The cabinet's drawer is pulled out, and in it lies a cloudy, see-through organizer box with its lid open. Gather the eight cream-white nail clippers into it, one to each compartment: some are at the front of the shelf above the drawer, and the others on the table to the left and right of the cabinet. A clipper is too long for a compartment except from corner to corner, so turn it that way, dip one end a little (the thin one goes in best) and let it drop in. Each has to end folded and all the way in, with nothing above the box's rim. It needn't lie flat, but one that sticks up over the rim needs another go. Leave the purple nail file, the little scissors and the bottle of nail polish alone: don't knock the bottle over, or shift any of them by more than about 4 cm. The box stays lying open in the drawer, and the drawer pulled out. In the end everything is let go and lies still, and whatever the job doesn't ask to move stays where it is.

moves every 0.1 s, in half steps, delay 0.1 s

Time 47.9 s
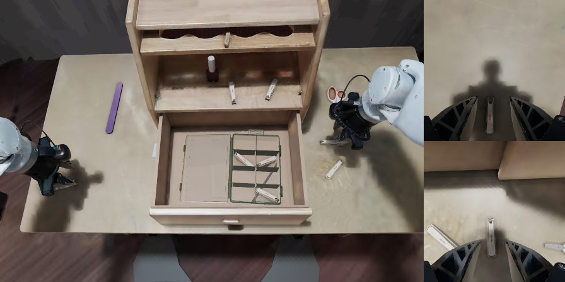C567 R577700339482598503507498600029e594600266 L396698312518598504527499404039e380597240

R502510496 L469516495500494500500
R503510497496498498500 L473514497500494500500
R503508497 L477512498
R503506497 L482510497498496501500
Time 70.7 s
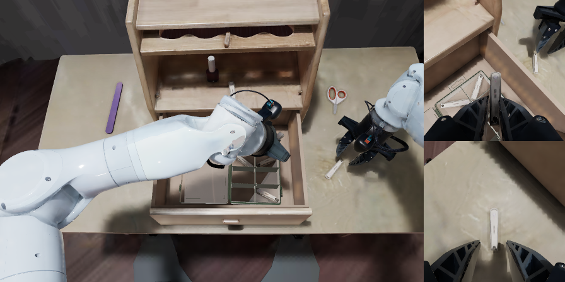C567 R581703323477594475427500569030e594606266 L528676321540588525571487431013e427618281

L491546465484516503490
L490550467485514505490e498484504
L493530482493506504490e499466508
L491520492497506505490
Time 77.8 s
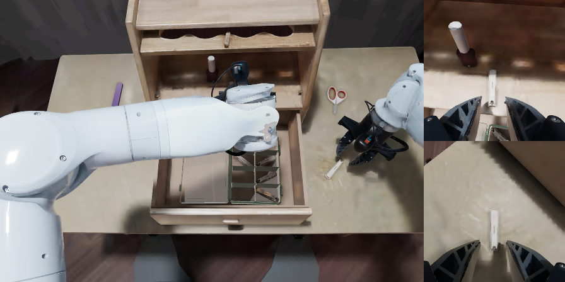C567 R581703323477594475427500569030e594606266 L508662350493577564599500511029e440592285

L495498504
hold
hold
L497516508500500500494
L493534514500502500494
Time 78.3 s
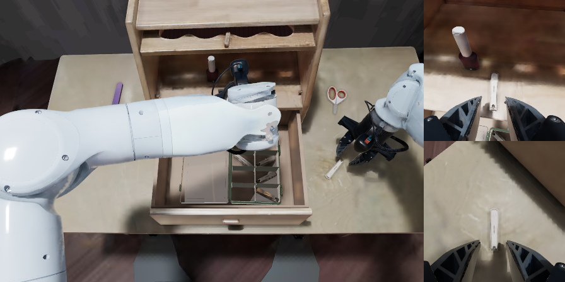C567 R581703323477594475427500569030e594606266 L508663351493576564599499511026e441592285

L490550519
L491554521498502501500
L494540518
L495528512
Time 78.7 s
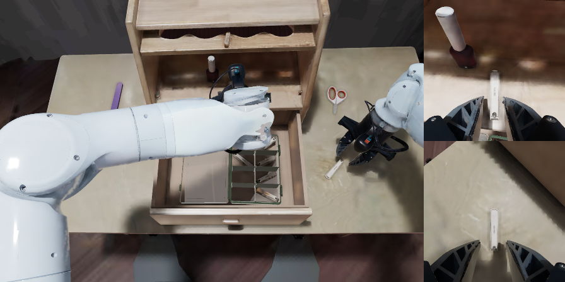C567 R581703323477594475427500569030e594606266 L507672355494577564600500510024e441596286

L498514507500500500476
L498506501498500501476
L497502500498500501488
L497502500500500500488
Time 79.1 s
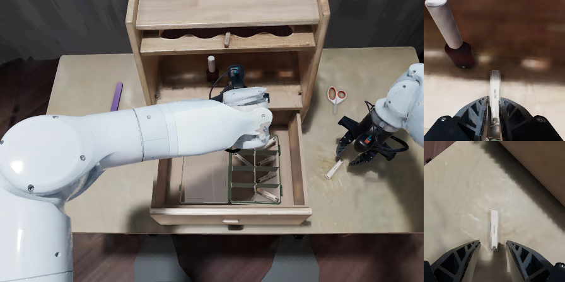C567 R581703323477594475427500569030e594606266 L507673356494577564600500510013e441596286

L497502500500500500488
L498482489497504500490
L500462476496510501490
L505456456492522499490
L507464438487532500490
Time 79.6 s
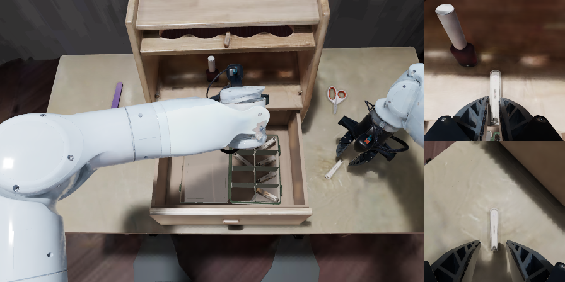C567 R581703323477594475427500569030e594606266 L506668350498579561600501502013e437593285

L504480459493520501490
L508488461493522498490e468502493
L506496449487532500490e457504490
L507504444484536500490
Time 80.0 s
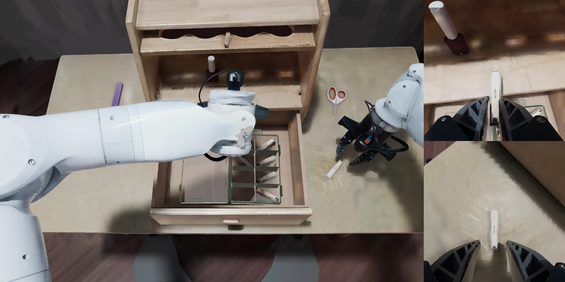C567 R581703323477594475427500569030e594606266 L507666340509584553598501482013e429591283

L510508444484536500490
L505514451486534502490
L505522454487536500490
L500534455486536502490
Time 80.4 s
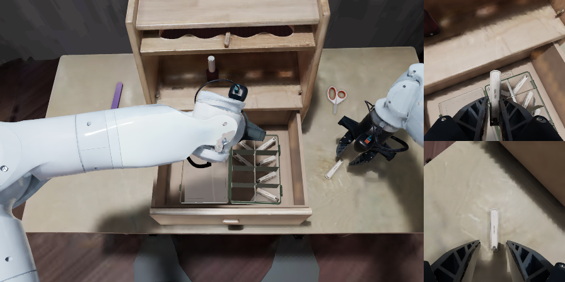C567 R581703323477594475427500569030e594606266 L509669329521589539590498456013e423591281

L499542456484534503490
L502548456484532503490e492532499
L500554460484532503490e496536501
L502550466483530502490
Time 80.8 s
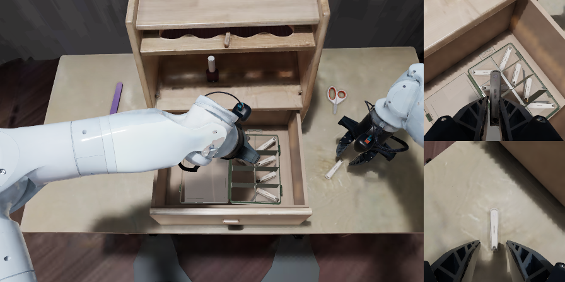C567 R581703323477594475427500569030e594606266 L509679319527594522575493434013e421595281

L499542474486524502490
L500536479490518501490
L500522487496510501490
L501518489496510501490e515482505
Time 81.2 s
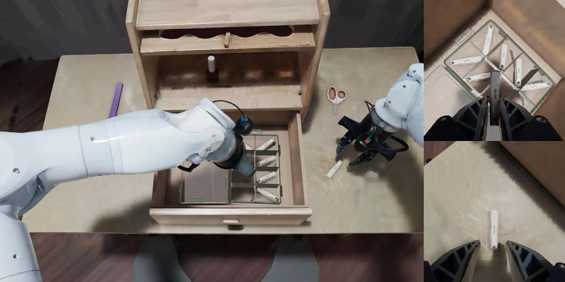C567 R581703323477594475427500569030e594606266 L510686314529595509564487425013e422599281

L502516487494512502490e519476507
L496514495497510503490
L499512496498508501490
L499512493496506501490e514482504
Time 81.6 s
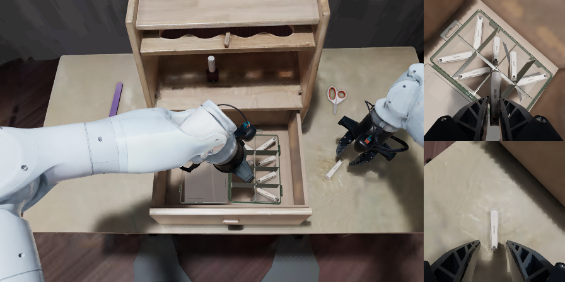C567 R581703323477594475427500569030e594606266 L510689312529596505560486421013e424597282

L501512492496508501490e520476504
L497510500498508501490
L499510498498506501490
L499506498e510486502
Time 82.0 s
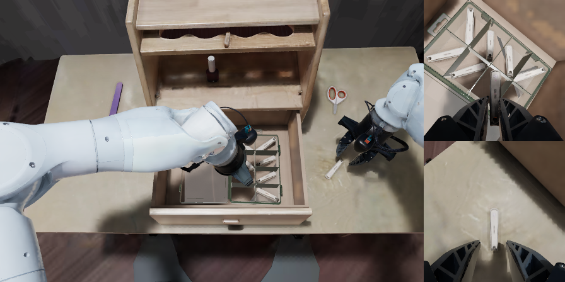C567 R581703323477594475427500569030e594606266 L510692310528596500555484418013e426594283

Le508486501
L498498504
hold
hold
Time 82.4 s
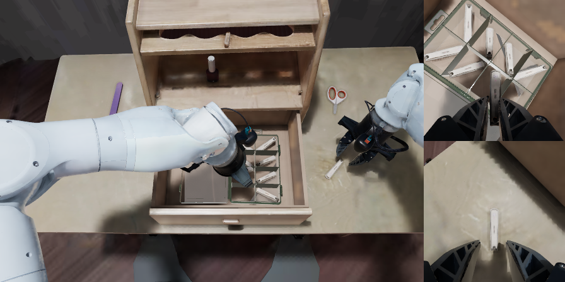C567 R581703323477594475427500569029e594607266 L510692310528596500555484418013e428594283

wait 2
R500508500500500500494 L501512502
R497516500500500500494 L501528504
R495530497 L500542503
R495536497 L500544503e518510506
R496528495 L501530502e517498504
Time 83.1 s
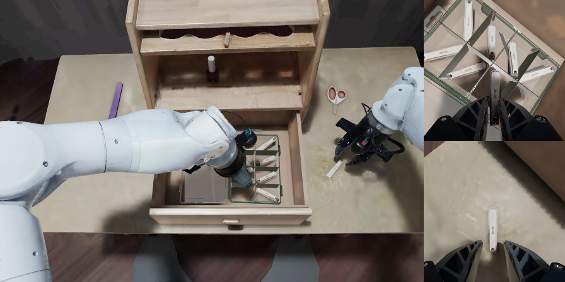C567 R580708323477594475427500568024e593609267 L510699310529596500555484418013e429596284

R499522496 L498522504
R499520496 L500520506
R499518496 L498524501
R497514497 L500520500
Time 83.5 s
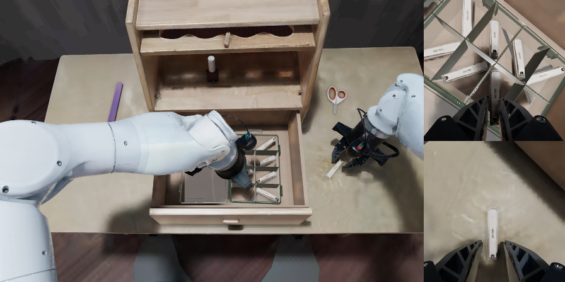C567 R579711322477594475427500569024e591611267 L510703311528596500555484418013e432597284

R497514497 L501512504
R499516496 L502508506e513492502
R499516496 L501506507e513490502
R500514497e503514495 L501502507
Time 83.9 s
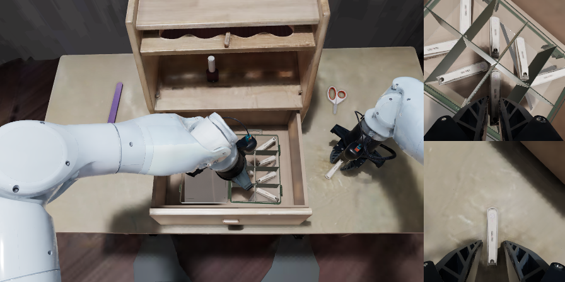C567 R579714322477594475427501568024e591613267 L511705312528596500555484418013e434598285

R500512497e505514493 L505500506
R496506498501502502476 L505500503502500499514
R502502499501502502476 L501500502502500499505
R500500500501502502489
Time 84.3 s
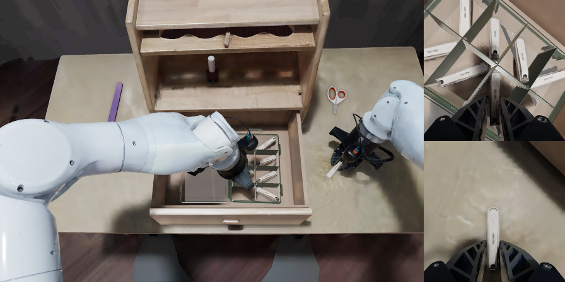C567 R579715321477594475427500569012e591615267 L511705312529596500555484418020e434597285

R498500501500500500489
R500500500500500500489
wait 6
R499474498499502498490 L498488501
R496448498499506498490 L496474501
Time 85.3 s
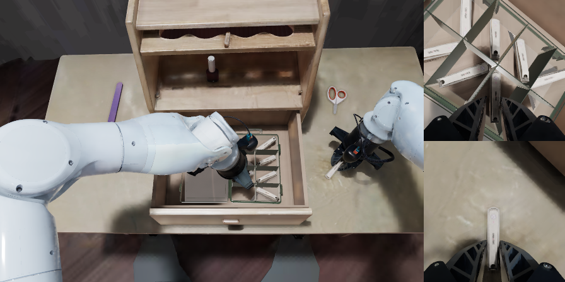C567 R579714320477594474428501569012e593612266 L511704312529596500555484418018e433596284

R490412501497514497490 L481450503
R485390495495522494490 L469434501
R474386494495528491490 L452434502
R467392489495532491490 L438440498
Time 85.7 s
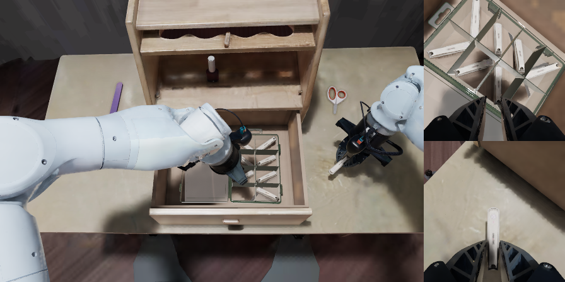C567 R576695319478594474441508580012e599603262 L505693312529596500555484418018e426590282

R461414486495528491490 L432454501
R464430486495526491490 L433464499e460456472
R471450488495520494490 L448474498e476460478
R470458489495520494490e499462496 L446474502
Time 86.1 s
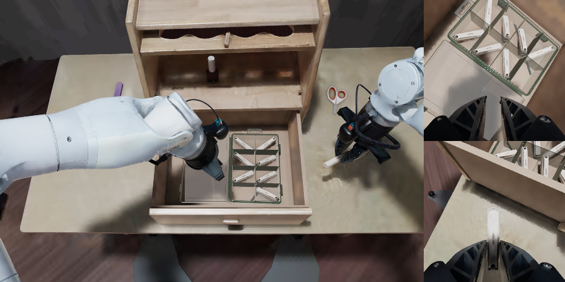C567 R569680316478594474462516591012e602594258 L491684313529596501555484418018e415582275

R464460486493526492490e496458498 L439474500
R471466488495520491490 L446478502
R468474488496520493490 L445480500
R459478483495524491490 L436478500e473470468
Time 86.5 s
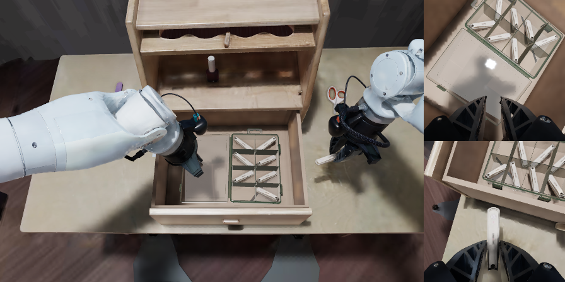C567 R562674313479594474480521596012e601589258 L479679313529596500554484418018e408577270

R464482486493520492490 L445480500e482468473
R461488486493520492490e484470509 L443480502
R454492484494524490490e481468511 L435480501
R464494486496518490490 L443482502
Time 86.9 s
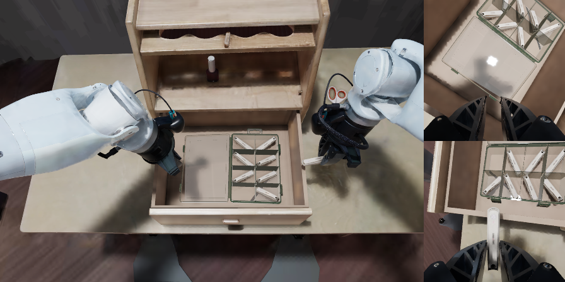C567 R553672310480594474498526596012e599586259 L467675313529596501554484418018e403573263

R458502486495520491490 L445482500
R452508484494526490490 L436480500e482478468
R453510485495518491490 L443484502e491476474
R452518484493518492490 L440484504
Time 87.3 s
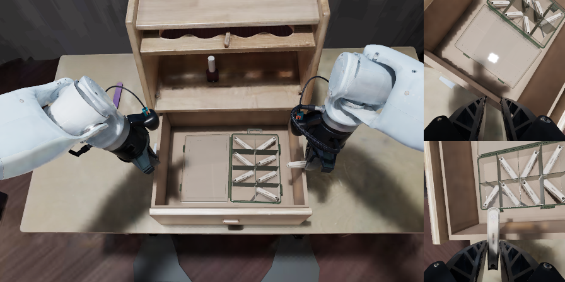C567 R544674307482595474517529594012e595585262 L456672313529596500554484417018e398571257

R443524483494524490490 L432482504
R452522484495518491490e471498525 L440484507
R450526485493518492490e468500527 L441484506
R451534487494524487490 L433484505
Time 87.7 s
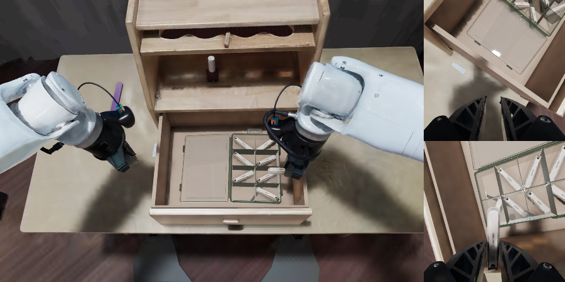C567 R535678305484595473532531590012e590585267 L445669313529596500554484417018e394570252

R454532484494520490490 L441486506
R454532484494520490490 L441486506
R460534487494522487490 L437486504
R468530491495518488490 L441488506
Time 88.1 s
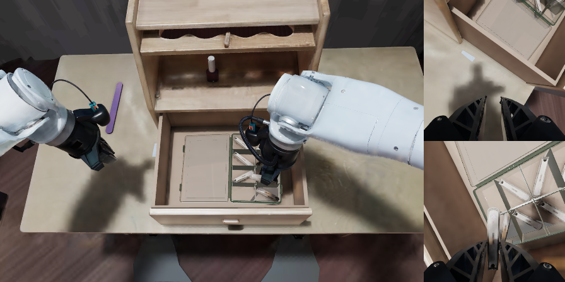C567 R524685301485594471549533581012e581584272 L433666313529596500554484417018e391570247

R485518497499510493490 L467492505
R489514496499508493490e462482511 L471494504
R483514493496512493490e455478512 L469494501
R489512499499508493490 L469494503
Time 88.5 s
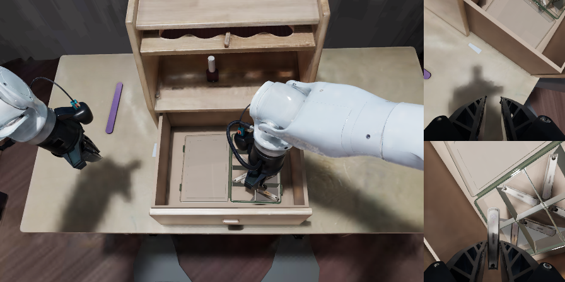C567 R519689300487594470558532575012e572581276 L426665313529596500554484418018e390570245

R490510501499508496490 L474494504
R490510498497508497490e463482506 L479496503
R493510495497506497490e456476507 L481496503
R498506501500504494490 L481496503
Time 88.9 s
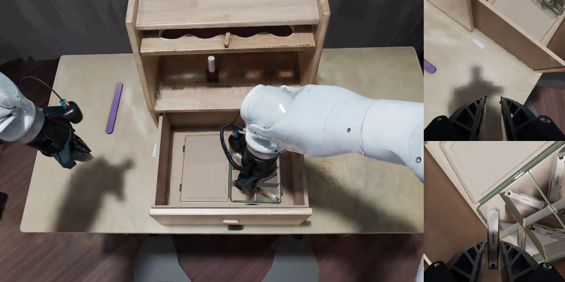C567 R516691299488594469562532572012e566579277 L422665314529596500554484418018e389570243

R497506503500504494490 L481496503
R493506501499506496490 L482496500
R496506498e457476500 L487496500
Re462476499 L494498502
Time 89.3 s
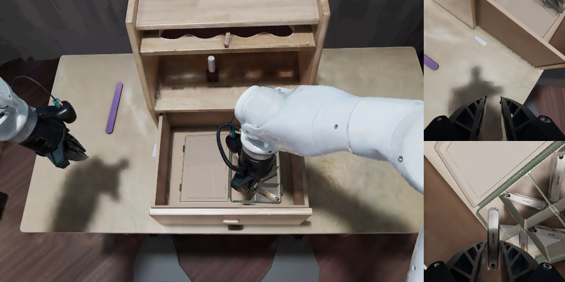C567 R514692298487594468565532569012e562577278 L420664314529596500554484418018e389570243

R511498506 L497498503
R504498505 L496498501
hold
hold
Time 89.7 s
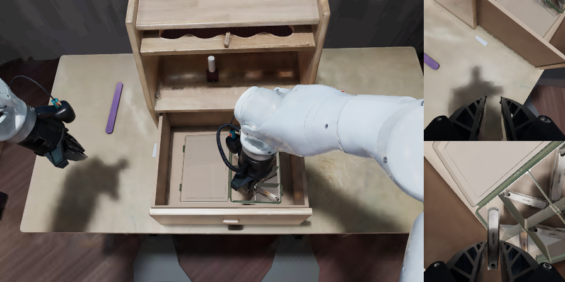C567 R515692299489594469565531570012e559575278 L419664314529596500555484418018e389570243

hold
hold
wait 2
R500512497
R500526497500498503490
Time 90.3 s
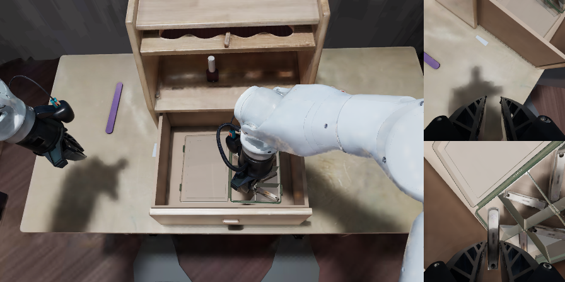C567 R515692299489594469565531570012e558576278 L419664314529596500555484418018e389570243

R499540496
R499542496e465514509
R500530497e460502506
R507522499
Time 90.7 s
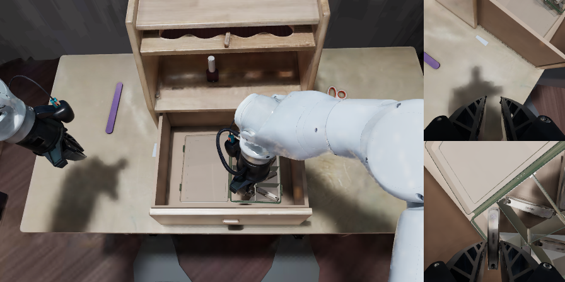C567 R514700299488594469564532570012e554579280 L419664314529596500555484418018e389570243

R503520503
R500522500
R500520500
R502514499e477500501
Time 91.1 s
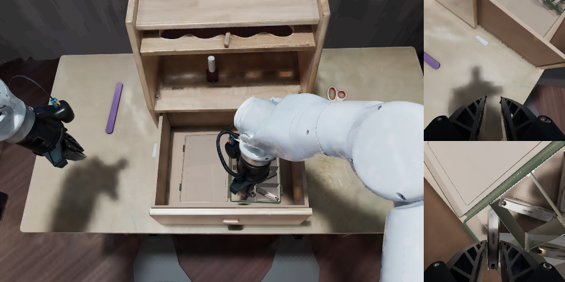C567 R514703299487594468564532570012e551580280 L419664314529596500555484418018e389570243

R501510502e472496501
R505506509
R497504508
R493502504
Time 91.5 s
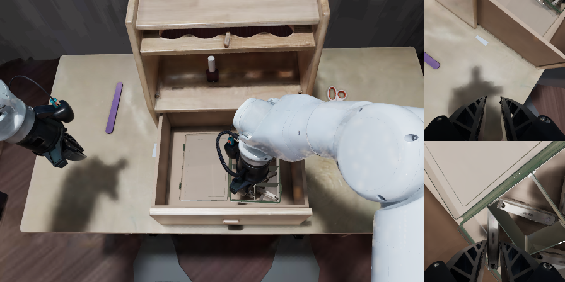C567 R514704300488594469564532570012e548580281 L419664314529596500555484418018e389570243

R494502500500500500514
R497502500500500500506
Re483496499
R497502497e483496499
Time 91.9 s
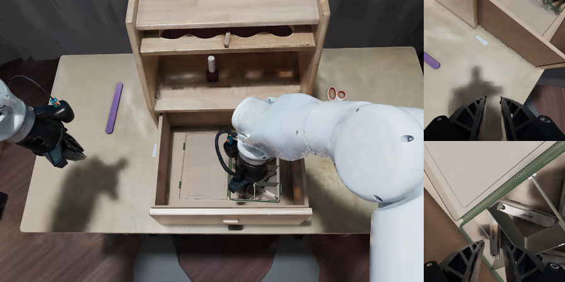C567 R513704300487594468564532570018e547580281 L419664314529596500555484418018e389570243

R504502499
hold
hold
hold
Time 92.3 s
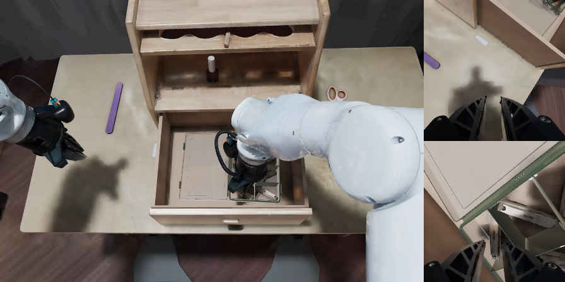C567 R513704300488594469564531570018e546579280 L419664314529596500555484418018e389570243

hold
R501484502
R501468504
R516442518507500499500
R527426525514500498500
R540418534521500497500
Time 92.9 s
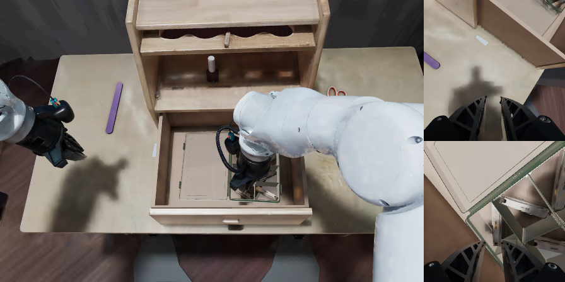C567 R517692303489596474564527572018e549570276 L419664314529596500555484418018e389570243

R547418536524500497500
R553416536524500497500
R553416536523500496500
R532450522514500498500
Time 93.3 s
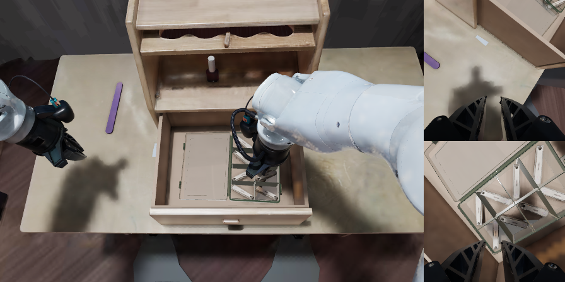C567 R526677310491599489564514575018e554558269 L419664314529596500555484418018e389570243

R511482509
hold
hold
hold
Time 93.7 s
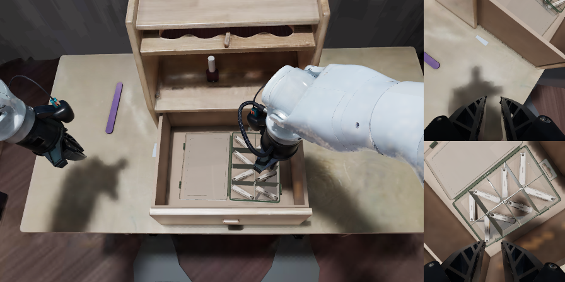C567 R527676310491599490564513576018e556555267 L419664314529596500555484418018e389570243

hold
hold
hold
hold
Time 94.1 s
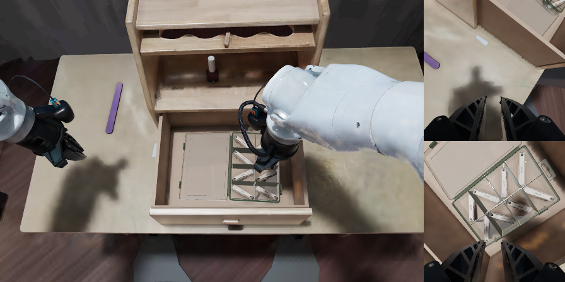C567 R527676310491599491564513576018e556555266 L419664314529596500555484418018e389570243

hold
hold
hold
hold
